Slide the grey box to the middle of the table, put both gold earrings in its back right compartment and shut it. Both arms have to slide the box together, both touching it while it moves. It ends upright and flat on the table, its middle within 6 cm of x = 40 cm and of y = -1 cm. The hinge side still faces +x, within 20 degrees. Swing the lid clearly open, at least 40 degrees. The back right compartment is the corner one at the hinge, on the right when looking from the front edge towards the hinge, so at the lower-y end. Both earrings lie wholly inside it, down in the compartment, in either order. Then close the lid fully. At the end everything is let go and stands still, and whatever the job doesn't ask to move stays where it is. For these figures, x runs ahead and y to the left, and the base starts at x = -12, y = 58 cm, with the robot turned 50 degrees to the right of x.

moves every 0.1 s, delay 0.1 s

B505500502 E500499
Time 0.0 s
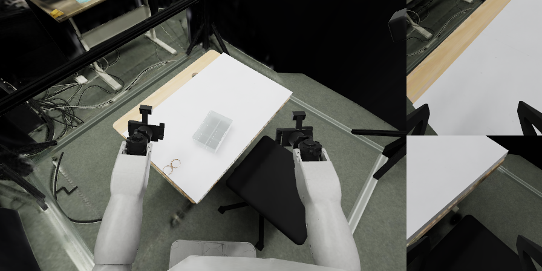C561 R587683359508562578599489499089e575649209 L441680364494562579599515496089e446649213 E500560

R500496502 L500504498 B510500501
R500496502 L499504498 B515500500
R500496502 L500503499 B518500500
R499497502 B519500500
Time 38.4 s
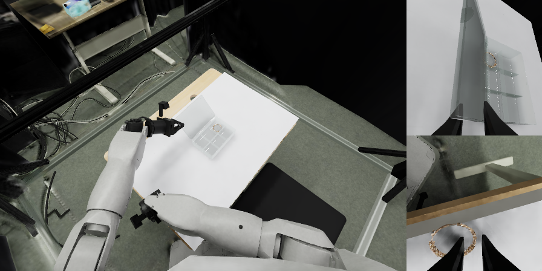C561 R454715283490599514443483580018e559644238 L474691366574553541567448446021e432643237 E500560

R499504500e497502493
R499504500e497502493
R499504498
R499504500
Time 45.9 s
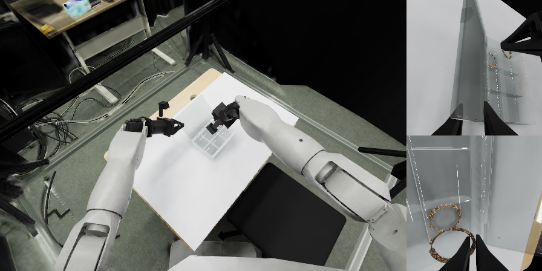C561 R512700378465589530433454559006e584624270 L474691366574553541567448446021e432643237 E500560

hold
R500506501
R500512502
R500515501
R499516499
R496514501
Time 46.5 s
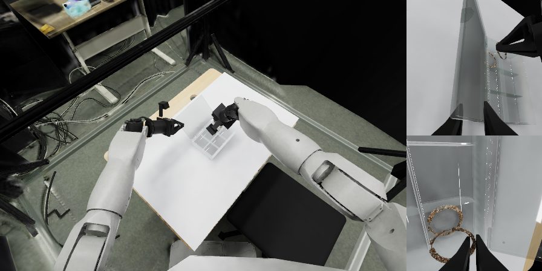C561 R512704379465588531434453558006e582624271 L474691366574553541567448446021e432643237 E500560

R494513503
R495509502
R497506500
R500505500
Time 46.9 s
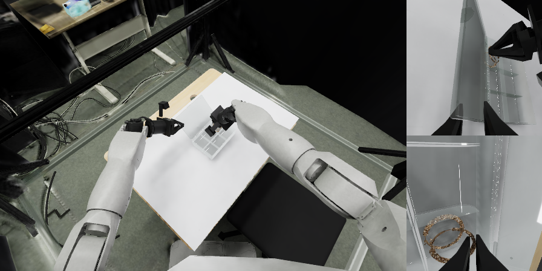C561 R510708379465588531434453558006e579624272 L474691366574553541567448446021e432643237 E500560

R502505500
R503503499500500500514
R502501499
R502501498500500500506
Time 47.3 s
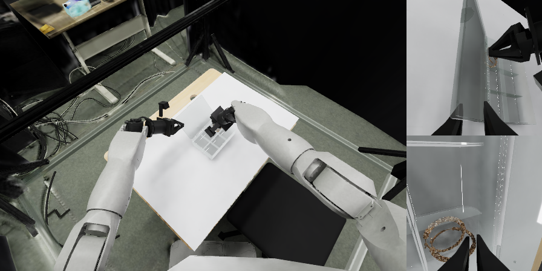C561 R511709379465588531434453558017e578624272 L474691366574553541567448446021e432643237 E500560

R502501498
R503491496
R505482495
R509472493500500500505
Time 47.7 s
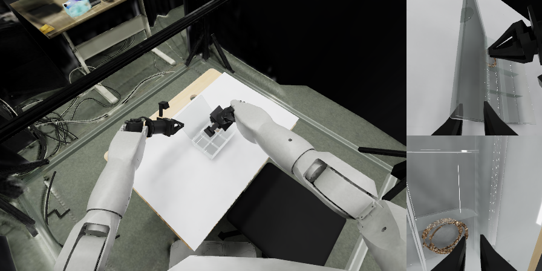C561 R509704378464588530433453557014e581624271 L474691366574553541567448446021e432643237 E500560

R517468491500501500505
R515481494
R510497497
R506506497
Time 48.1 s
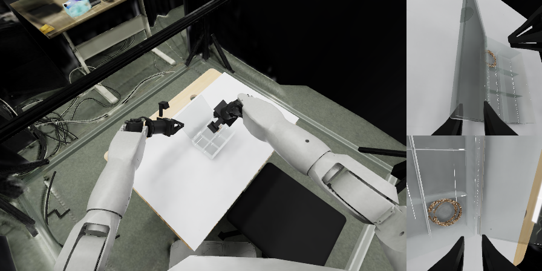C561 R516695378465588532433452557018e589624269 L474691366574553541567448446021e432643237 E500560

R499504496
R499503497
hold
hold
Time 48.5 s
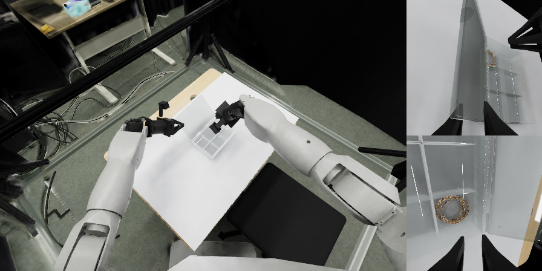C561 R515696377465588531433453558018e590624269 L474691366574553541567448446021e432643236 E500560

hold
R515496500499500498500 L505494496503500505500
R530492501498500497500 L509489493507500510500
R529490502 L512487492508501509500
R539491505498501497500 L512493489507500509500
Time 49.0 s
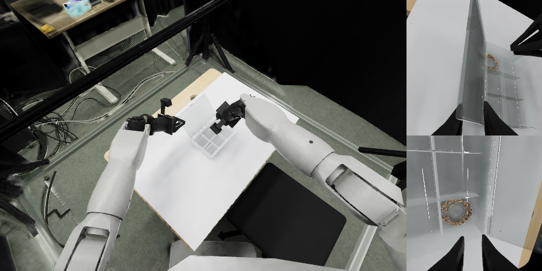C561 R519694375466589529432455558018e593624268 L477685366570555546571460442021e432644233 E500560

R541490504497500496500 L511496487508499512500
R531489504 L512495487507501510500
R530486506500500498500 L514494487507501509500
R534486505499500497500 L512496489508500511500
